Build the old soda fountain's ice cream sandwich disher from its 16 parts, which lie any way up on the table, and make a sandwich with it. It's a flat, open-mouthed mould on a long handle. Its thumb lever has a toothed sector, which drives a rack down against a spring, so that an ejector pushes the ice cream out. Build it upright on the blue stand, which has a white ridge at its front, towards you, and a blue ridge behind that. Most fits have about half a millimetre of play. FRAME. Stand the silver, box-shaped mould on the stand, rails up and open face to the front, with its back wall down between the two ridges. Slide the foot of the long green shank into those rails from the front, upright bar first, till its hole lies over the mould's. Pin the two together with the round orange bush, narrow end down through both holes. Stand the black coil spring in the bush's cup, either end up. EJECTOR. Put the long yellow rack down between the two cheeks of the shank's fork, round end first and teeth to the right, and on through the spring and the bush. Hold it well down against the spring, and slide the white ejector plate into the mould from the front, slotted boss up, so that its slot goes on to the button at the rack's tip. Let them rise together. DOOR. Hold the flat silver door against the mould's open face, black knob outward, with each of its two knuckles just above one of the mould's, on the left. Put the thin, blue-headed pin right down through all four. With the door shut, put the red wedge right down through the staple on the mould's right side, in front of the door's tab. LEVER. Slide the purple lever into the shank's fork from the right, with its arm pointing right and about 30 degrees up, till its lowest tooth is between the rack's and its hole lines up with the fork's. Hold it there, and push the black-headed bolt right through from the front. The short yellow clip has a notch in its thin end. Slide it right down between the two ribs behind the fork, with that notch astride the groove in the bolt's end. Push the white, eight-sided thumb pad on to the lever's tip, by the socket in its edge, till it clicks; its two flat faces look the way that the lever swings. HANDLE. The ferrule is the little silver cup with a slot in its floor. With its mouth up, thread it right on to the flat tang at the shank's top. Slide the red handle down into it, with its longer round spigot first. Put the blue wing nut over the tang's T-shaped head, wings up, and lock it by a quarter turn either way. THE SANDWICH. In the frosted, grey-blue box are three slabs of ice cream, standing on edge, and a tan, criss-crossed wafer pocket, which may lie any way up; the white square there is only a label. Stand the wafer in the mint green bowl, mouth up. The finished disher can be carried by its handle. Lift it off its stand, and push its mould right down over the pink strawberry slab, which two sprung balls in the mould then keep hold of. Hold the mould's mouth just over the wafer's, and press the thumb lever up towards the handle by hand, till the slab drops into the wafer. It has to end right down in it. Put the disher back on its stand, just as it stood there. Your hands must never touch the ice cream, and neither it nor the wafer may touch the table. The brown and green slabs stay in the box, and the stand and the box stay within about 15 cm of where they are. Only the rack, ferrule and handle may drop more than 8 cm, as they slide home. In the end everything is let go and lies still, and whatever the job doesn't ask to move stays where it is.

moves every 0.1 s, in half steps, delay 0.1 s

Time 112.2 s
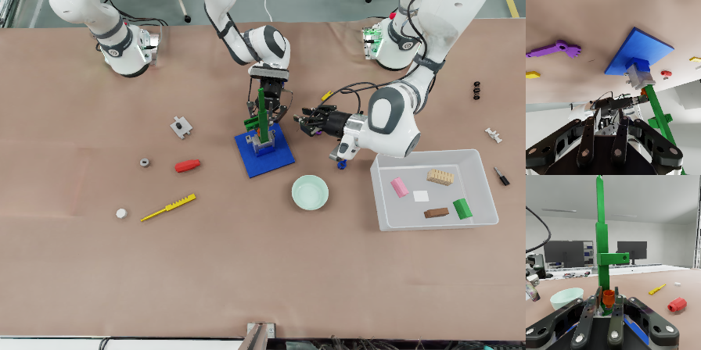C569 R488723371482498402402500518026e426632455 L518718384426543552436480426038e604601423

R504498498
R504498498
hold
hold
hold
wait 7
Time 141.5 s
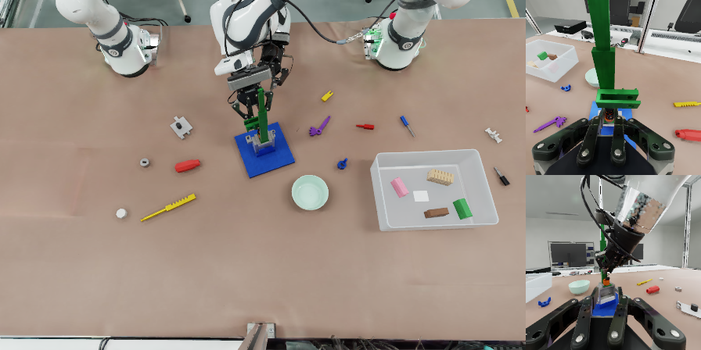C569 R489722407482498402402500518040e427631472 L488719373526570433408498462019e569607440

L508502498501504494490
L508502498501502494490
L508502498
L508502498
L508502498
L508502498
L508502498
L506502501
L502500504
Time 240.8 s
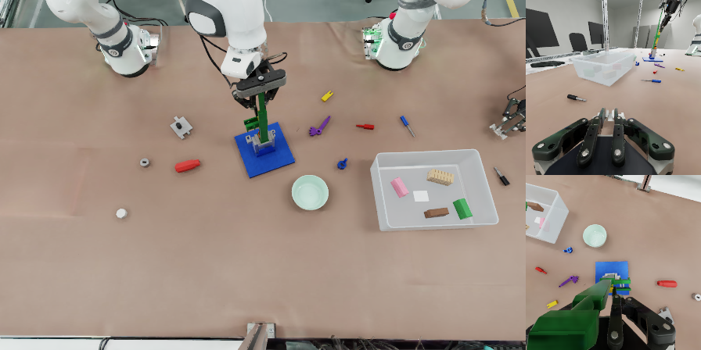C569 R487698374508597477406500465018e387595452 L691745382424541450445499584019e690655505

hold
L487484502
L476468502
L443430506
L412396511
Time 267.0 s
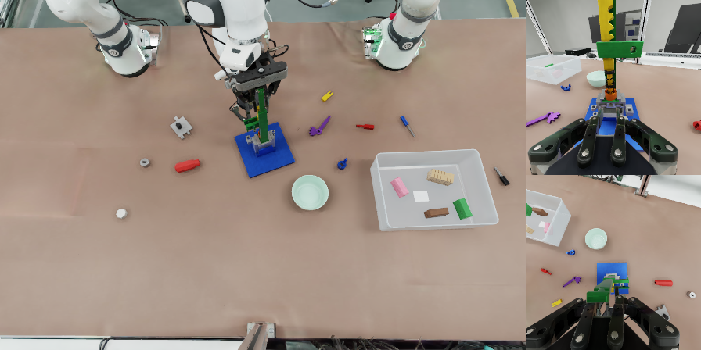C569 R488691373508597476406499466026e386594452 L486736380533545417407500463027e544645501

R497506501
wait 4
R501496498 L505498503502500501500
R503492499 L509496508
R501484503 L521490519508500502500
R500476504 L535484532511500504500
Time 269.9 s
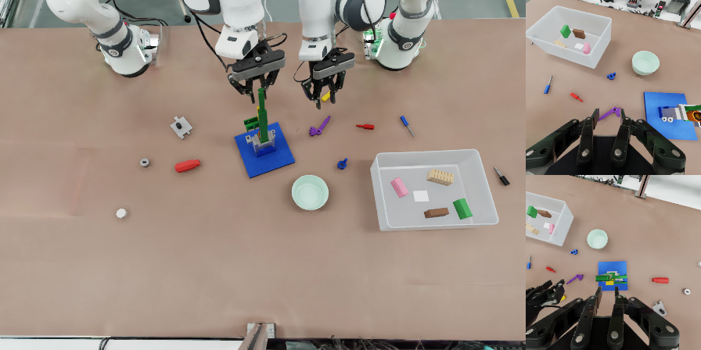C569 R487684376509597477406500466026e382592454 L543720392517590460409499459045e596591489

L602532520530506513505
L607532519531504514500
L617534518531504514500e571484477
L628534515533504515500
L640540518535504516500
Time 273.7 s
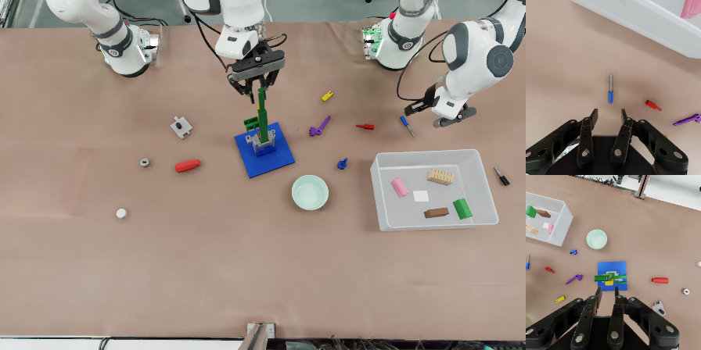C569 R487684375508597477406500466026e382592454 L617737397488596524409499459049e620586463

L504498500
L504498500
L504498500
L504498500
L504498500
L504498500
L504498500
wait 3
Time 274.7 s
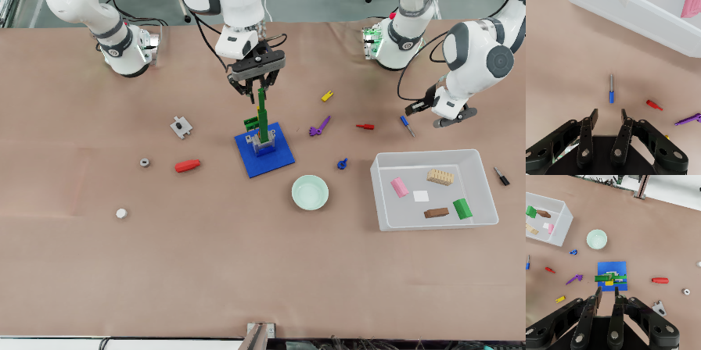C569 R487684375508597476406500466026e382592454 L618737397489596524408500461049e620586463

hold
hold
L497508501498500499495
L498514499498500499495
L498534499498502499495
L500550496
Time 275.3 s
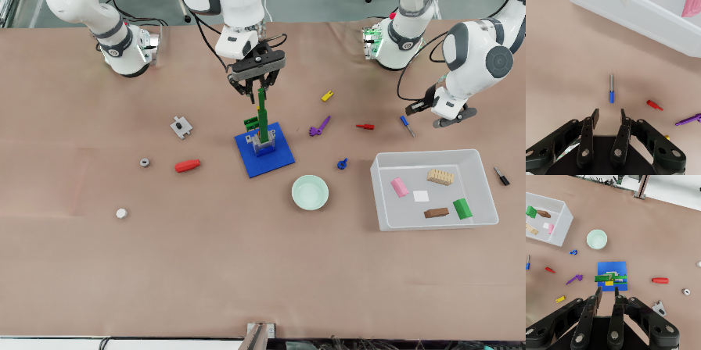C569 R487684375508597476406500466026e383592454 L617737397490596524408500461044e619586461

L500566496498504499500
L499574497499506502500
L497570498499506502500
L493564496498506503500
L491550492498504503500
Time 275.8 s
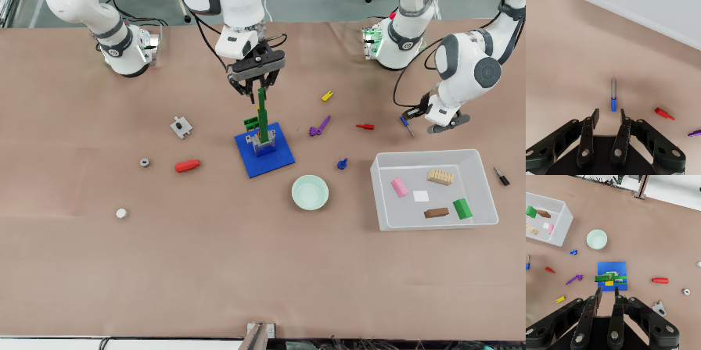C569 R487684375508597476406500466026e383592454 L619748398493597525407503463044e619588451

L489540491497502505500
L487526490497500505500
L486518492496500507500
L488510493494500506500
L488506493494500506500
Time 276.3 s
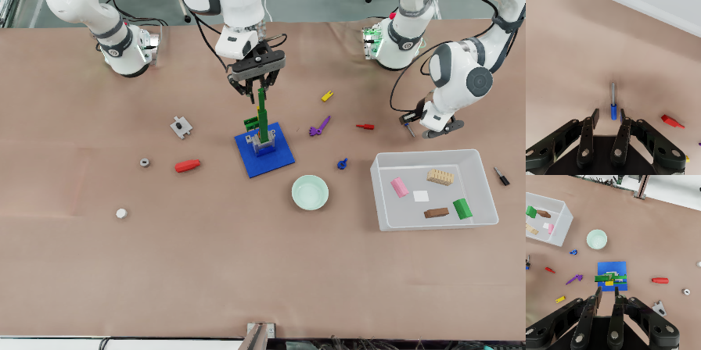C569 R487684375508597476406500466026e383592454 L619753398493596526407503464044e618590443

L490504494494500506500
L490504494494500506500
L490504494494500506500
L490504494495500504500
L489504496495500504500
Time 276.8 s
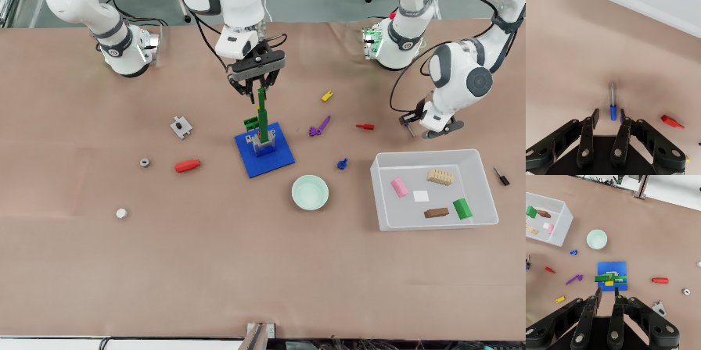C569 R487684375508597476406500466027e383592454 L619753397493596526407503464044e618590443

L489504496495500504500
L489504496495500504500
L490504497495498504500
L491504495495498504500
L492504498
L491504499
L491504499
L491504499
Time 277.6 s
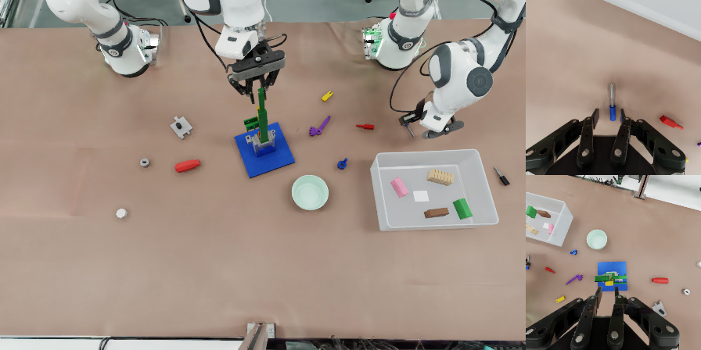C569 R487684375508597476406500466027e383592454 L618753397492597525407502463044e618590443

L495504501
L496504502
L500502504
L501500505
L502500504
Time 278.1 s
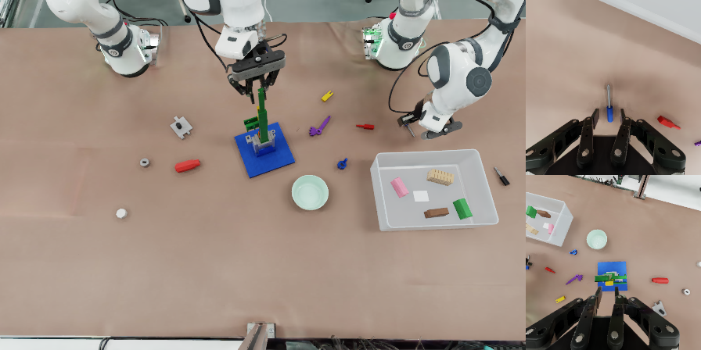C569 R487684375508597476406500466027e383592454 L617754396491597524407501463044e618590442

L502500504
L502500504
L502500504
L502500504
L502500504
L501500505
L501500505
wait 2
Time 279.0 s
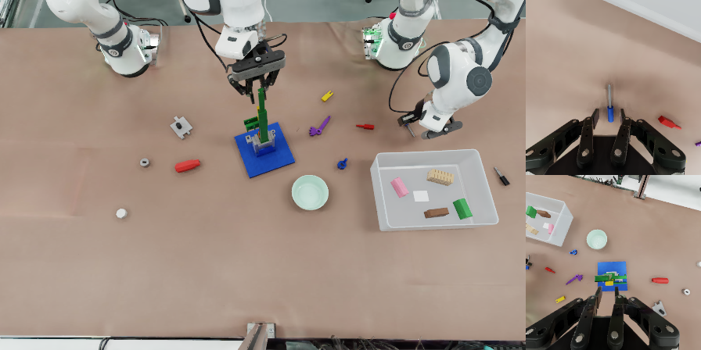C569 R487684375508597476406500466027e383592454 L617754397491597524407500463044e618590442

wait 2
L499500502
L499502502
L499504502
L500506500
L500506500
L498506499500500500460
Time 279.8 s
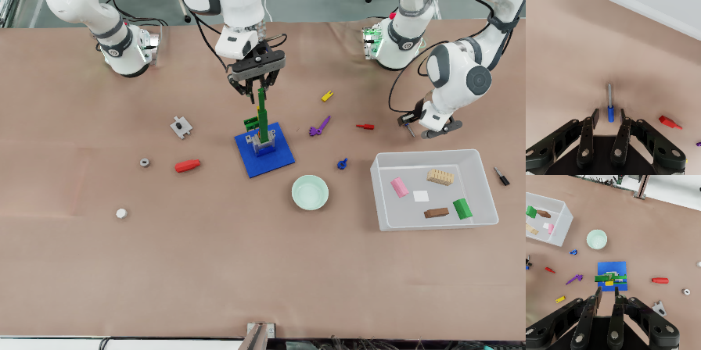C569 R487684375508597476406500466027e383592454 L617754397491597524407500463044e618590442

L498504499500500500460
L498504499502500501460
L500502500502500501471
L500502500502500501486
L500502500500500500488
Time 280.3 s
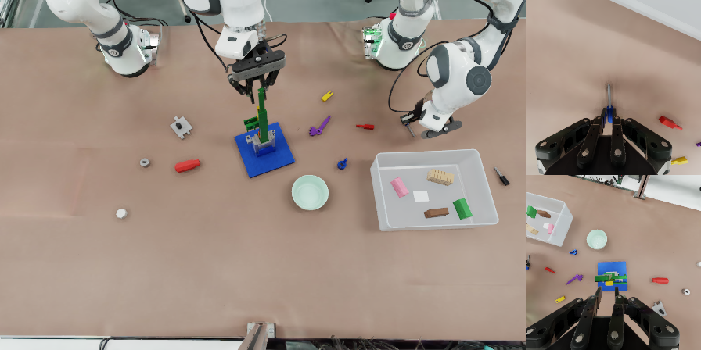C569 R487684375508597476406500466027e383592454 L617755397491597523407500463012e618590442

L500502500500500500488
L500502500500500500488
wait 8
L500498500
L500494500
L501478498503498499490
L504464498501496498490
L516452484501480498490
L529440471501464498490
L551438449500440500490
L567442433500422500490
L572450429499414502490
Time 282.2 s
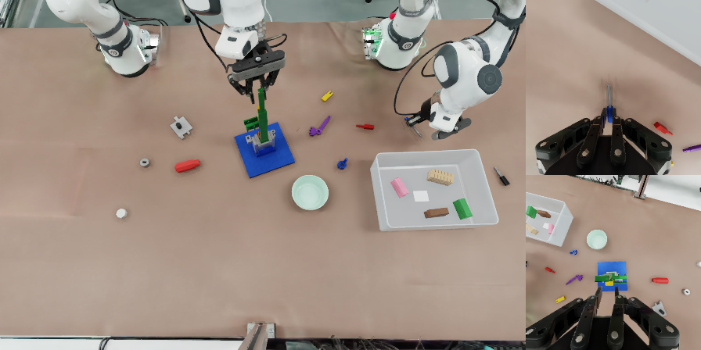C569 R487684375508597476406500466027e383592454 L623750392486597520418500443012e620589444

L572458429501414503490
L556472440502428504490
L544484449505440503490
L526500464505460503490
L515512474506474501490
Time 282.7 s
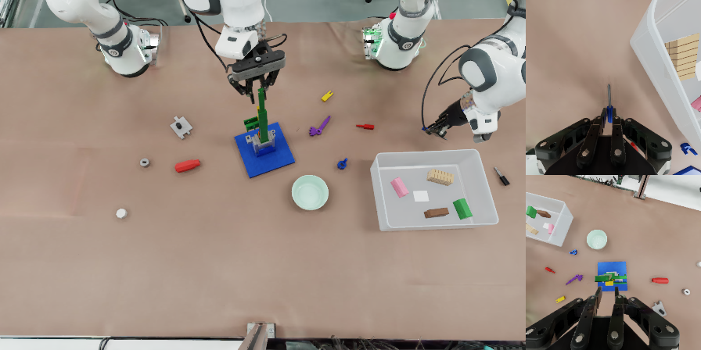C569 R487684375508597476406500466027e383592454 L633747382479597510449498414012e623590444

L510516483506484501490
L509514484504490500490
L507508483504492500490
L506504482502494501490
L506498482
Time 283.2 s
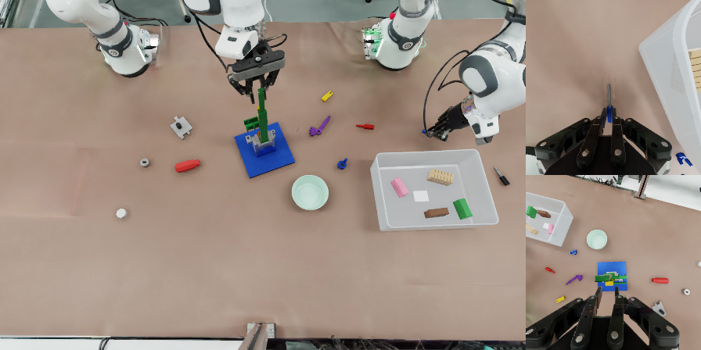C569 R487684375508597476406500466027e383592454 L634750382478597511453500411012e623591440

L503494483
L503492483
L503492483
L503492483
L503492483
L503492483
L503494488
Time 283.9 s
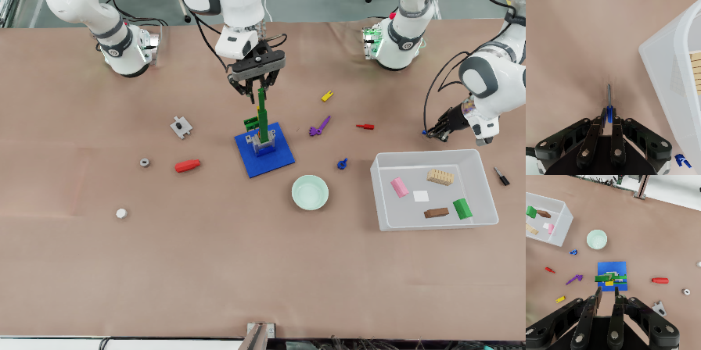C569 R487684375508597476406500466027e383592454 L634750381478597510454499411012e623592439

L501496494
hold
L496498502
L496498502
L497498501
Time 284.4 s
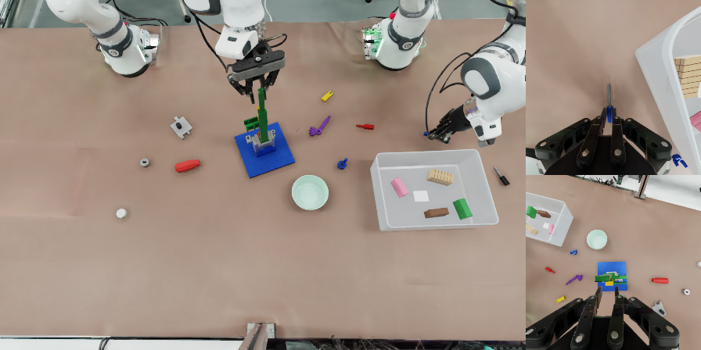C569 R487684375508597476406500466027e383592454 L634750380478597510455499411012e623592439

hold
hold
L499502502
L499504502
L499508502
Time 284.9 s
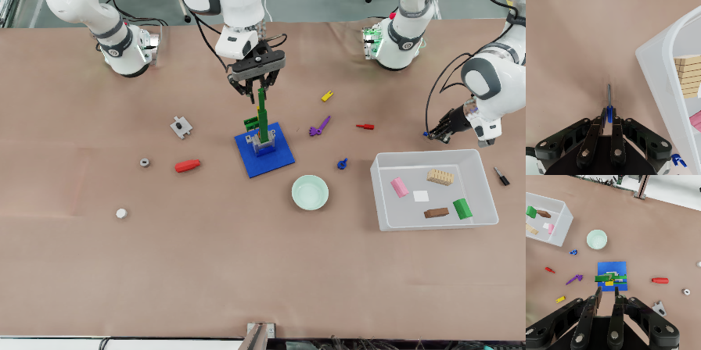C569 R487684375508597476406500466027e383592454 L634750380477597511455499411012e623592439

L499510502
L500514500
L501516498
L502518497
L505518496
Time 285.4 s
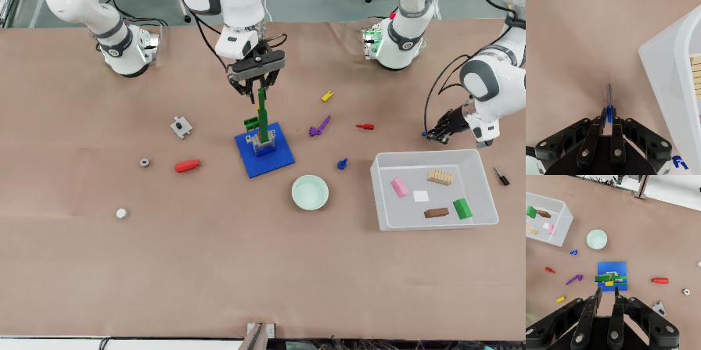C569 R487684375508597476406500466027e383592454 L634752380476596512456500410012e623593437

L505516496
L506514497
L506510497
L506508497
L506504497
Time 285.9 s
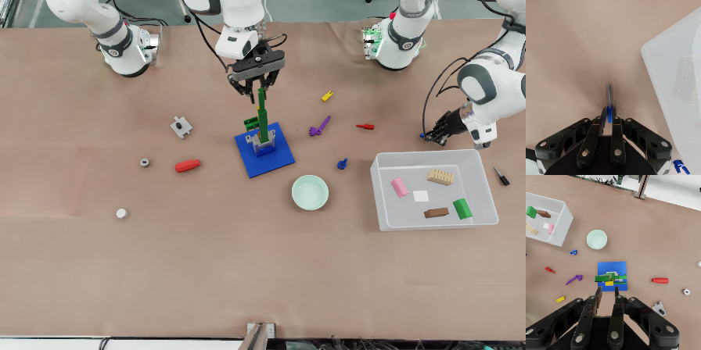C569 R487684375508597476406500466027e383592454 L633754380476596512457501410012e623594435

L506504497
L506502497
L506502497
L506502497
L506502497
L506502497
L505502499
L503502502
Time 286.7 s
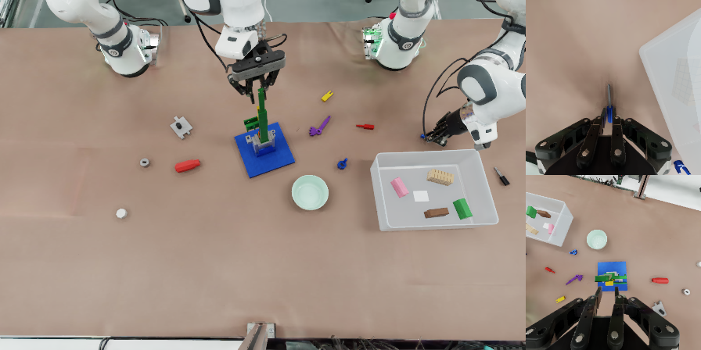C569 R487684375508597476406500466027e383592454 L634754380477597511456500410012e624594434

hold
hold
hold
hold
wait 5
L499500502500500500516
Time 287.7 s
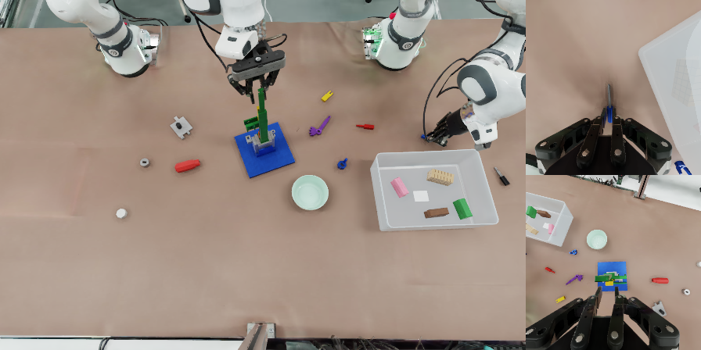C569 R487684375508597476406500466027e383592454 L634754380477597511455500411012e624594434

L500500500500500500516
L501500498500500500516
L501500498500500500508
hold
hold
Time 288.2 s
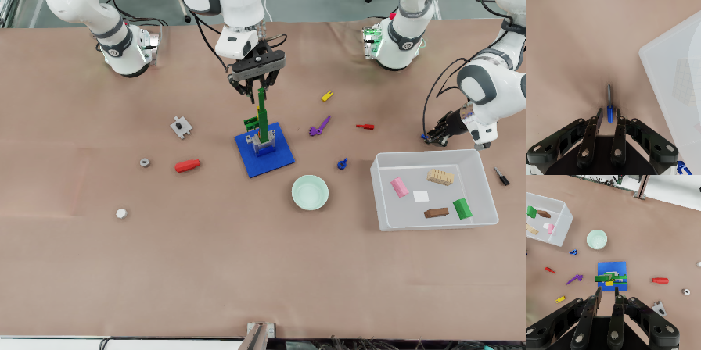C569 R487684375508597476406500466027e383592454 L634754380477597511455499411028e623593435

L501494498
L504488498
L502476501499500497500
L501466505
L496456511498500492509
L491448520498500487509
L484442528497500485514
L476442530496500484506
L471440529493500484510
L470442527493500484505
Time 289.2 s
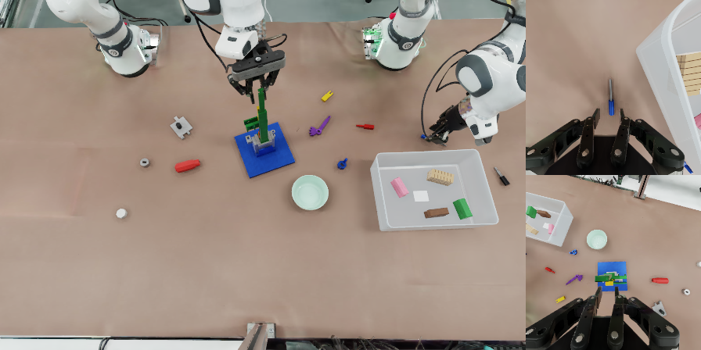C569 R487684375508597476406500466027e383592454 L633748381484598509455501411042e622590443

L471442522491500483508
L470442519491500483500
L473448514490500482500
L475452511490500482500
L482460508489498484500
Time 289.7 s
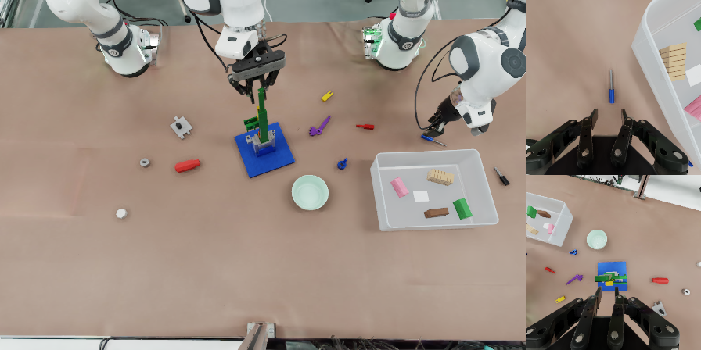C569 R487684375508597476406500466027e383592454 L628741383493600505454501411050e621587454

L487468506490498485500
L494476506493498489500
L499482506494500490500
L502484504495500492500
L504486505495498492500
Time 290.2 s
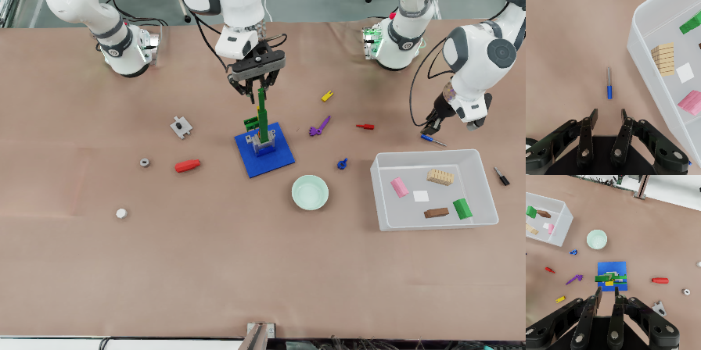C569 R487684375508597476406500466027e383592454 L626740383497600501454500411050e620586459

L504486505497498494500
L503484506497498494500
L506484506
L506484506
L506484506
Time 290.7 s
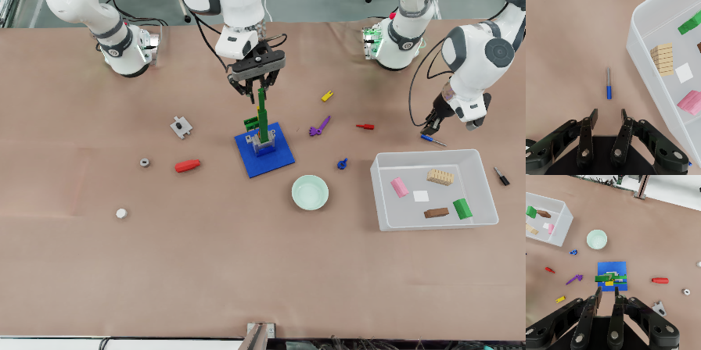C569 R487684375508597476406500466027e383592454 L626740383498600501454500411050e620586459

L506484506
L505484508
L503486506
L503488506
L501492505
L502494504
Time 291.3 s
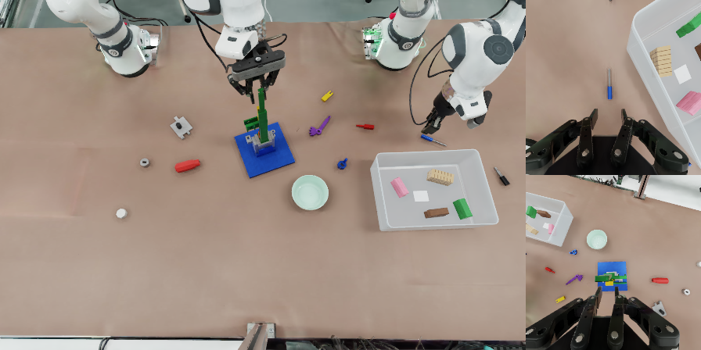C569 R487684375508597476406500466027e383592454 L626738383499600500455499411050e620586461

L502494504
L502494504
L502494504
L502494504
L503494502
L501494503
L501496503
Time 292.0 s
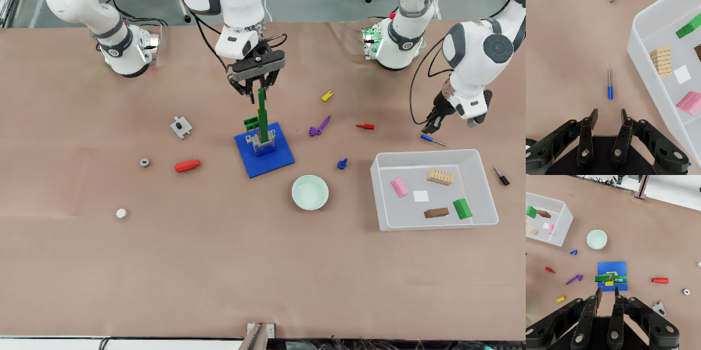C569 R487684375508597476406500466027e383592454 L627738383500600499455499411050e619586462

hold
hold
hold
hold
L502504501502500501495
L504510500502500501495
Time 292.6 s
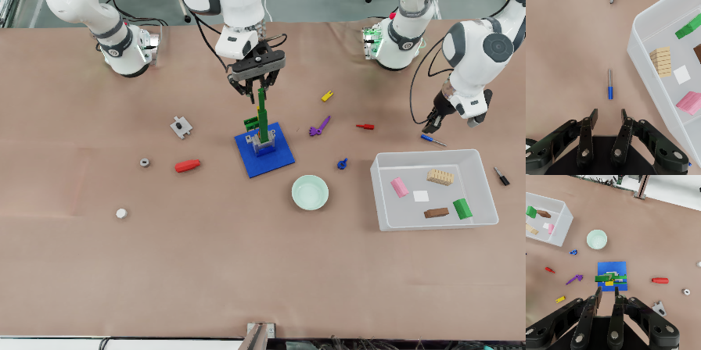C569 R487684375508597476406500466027e383592454 L627738383500600499455499411050e619586462

L508522498502502501495
L513536494
L519550491
L523564488
L524574486
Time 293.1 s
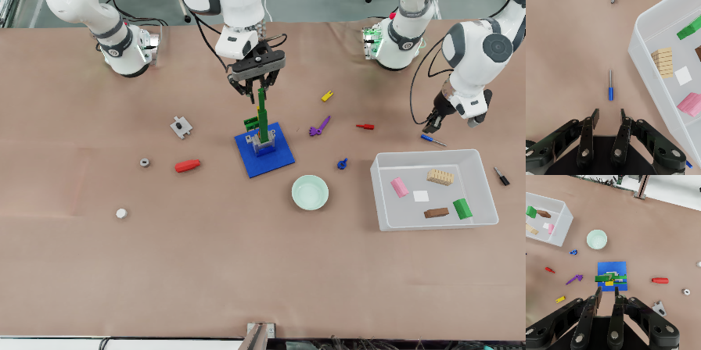C569 R487684375508597476406500466027e383592454 L628740383500600499455499410045e620586459

L524576486
L521572484
L517564482502502501500
L515556479
L512548479
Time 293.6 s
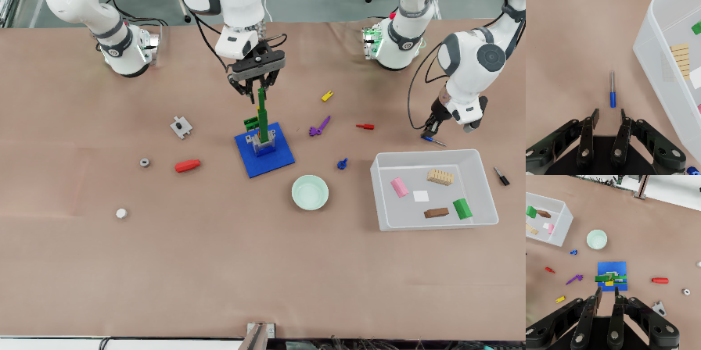C569 R487684375508597476406500466027e383592454 L630749384501600499454499411045e621588449

L511540481
L510534483
L508528482
L507526483
L507524483
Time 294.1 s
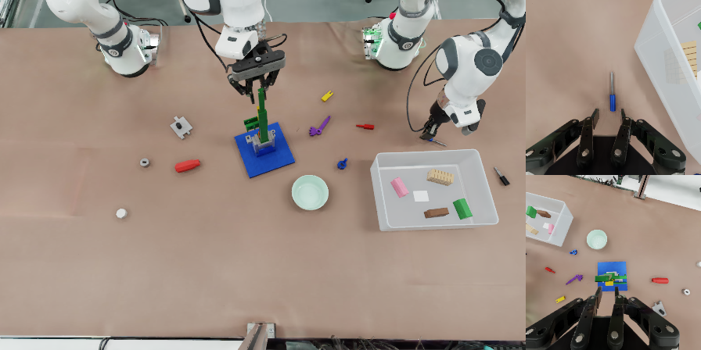C569 R487684375508597476406500466027e383592454 L630751383501600499454499411045e621589445

L507524483
L507524483
L507524483
L507524488
L503524495
L501518503
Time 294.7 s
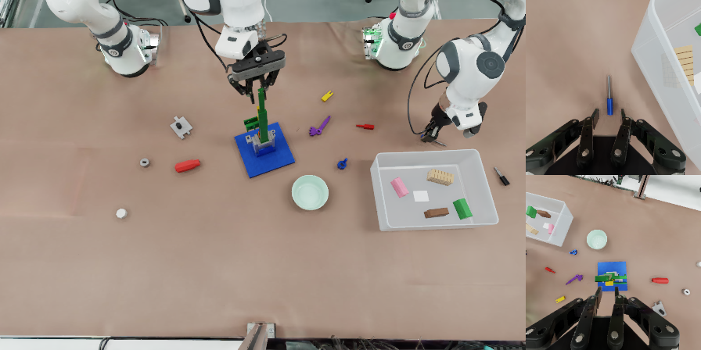C569 R487684375508597476406500466027e383592454 L631752381500600498454499411045e621590442

L498512503
L497506505
L497504505
L496504507
L496504507
L496504507
L496504507
L496504507
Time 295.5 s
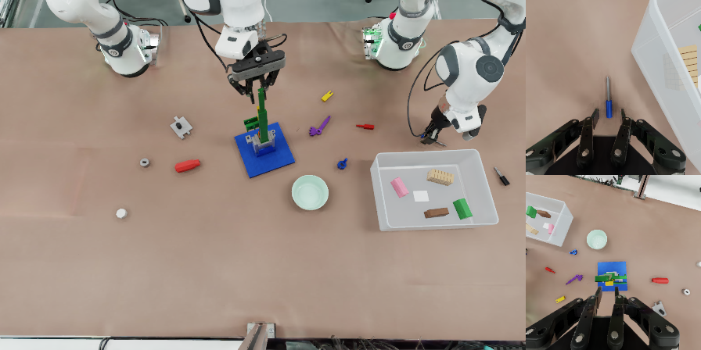C569 R487684375508597476406500466027e383592454 L632753380500600499454499411045e621591440

L496504507
L496504507
L496502507
L497502505
L498500503
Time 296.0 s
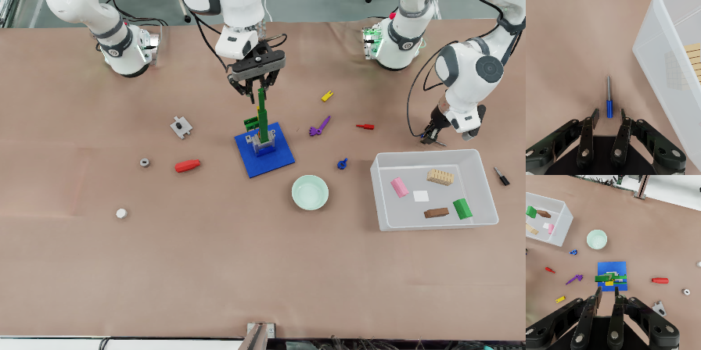C569 R487684375508597476406500466027e383592454 L632754381500600499454499411045e621591440

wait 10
L501500503
L501502503
L501504503
L501506503
L502508501
L500508500
L500508500501500498460
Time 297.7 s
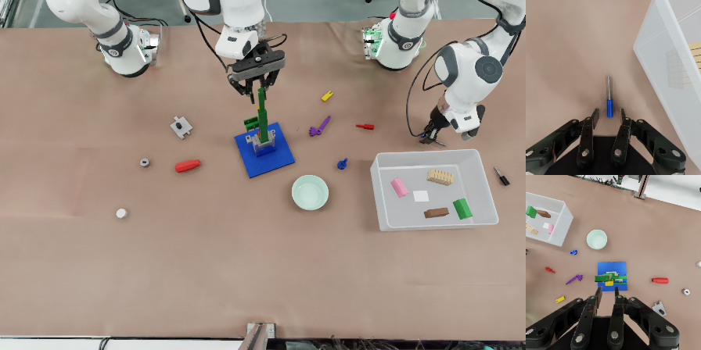C569 R487684375508597476406500466027e383592454 L631754381500600500454500411045e621591439

L501506498498500499460
L502504497498500499460
L502504497498500499470
L502504497498500499486
L502504497498500499488
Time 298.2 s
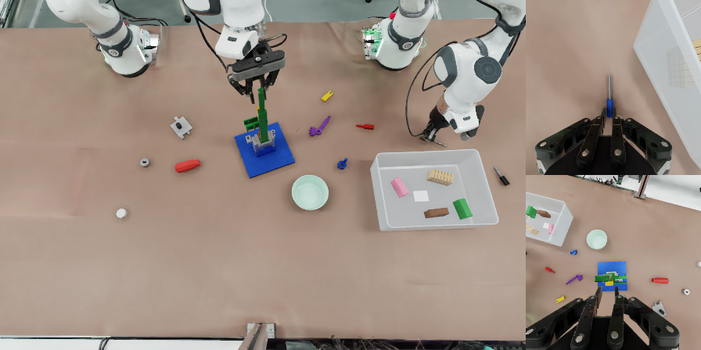C569 R487684375508597476406500466027e383592454 L631755381500600500454500411012e621591439

L502504497498500499488
L501504498500500500488
L501504498
L503504499
L503504499
L503504499
L503504499
L503504499
L503504499
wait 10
R494502503503502499500 L501500498
R487502506504504500500 L501496498
R467506513512510503500 L501486498
R451508520517516503500 L501478498
R435510524522520502500 L501468498
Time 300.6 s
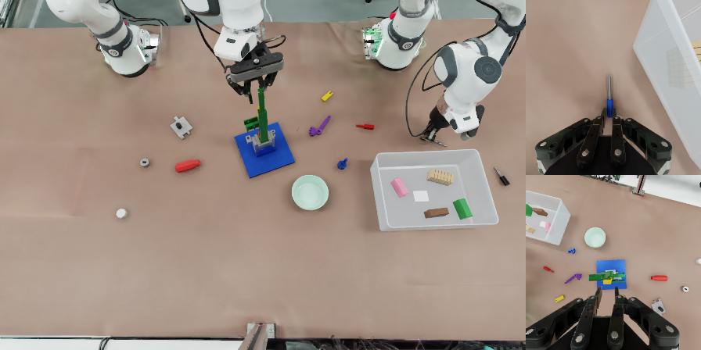C569 R484686376506598481405499469027e382592454 L631755381500600500454500411012e621591439

R424508527525524501500 L501458498
R413510530528526500507 L501452498
R405514532529528498507 L501448498
R394522535532532498510 L503448499
R385528534534536497500 L502452501
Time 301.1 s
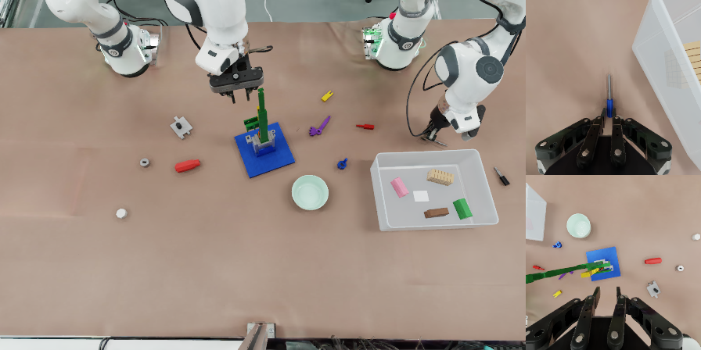C569 R471689379502600497401501484034e378591453 L631753381499600500454500411012e621591440

R366542535541542494508 L502458504
R352552534546548492505 L502464504
R339568533551554488510 L503466506
R333580532552558487505 L503468506
R333592532551562481508 L503468506
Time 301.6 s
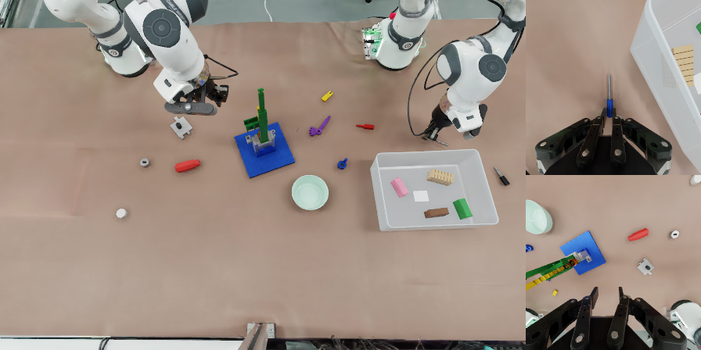C569 R446700382509596526401505516047e371589451 L631752380499600500454499411012e621590442

R339600533549564480500 L503468506
R350606537545564478500 L503468506
R363608535541564478500 L503468506
R385606534535558479500 L501468503
R401606530529552482500 L498472499
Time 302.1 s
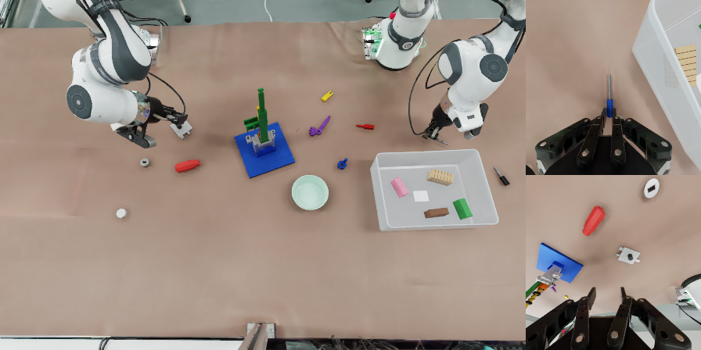C569 R418719386538581544417508555050e366590446 L632750381500600501454501411012e621590444

R424594527523542488500 L497478498
R440582527519536491500 L496486500
R458562524515526495500 L496490500
R468546523512520495500 L497492498
R476532521509516496500 L497492498
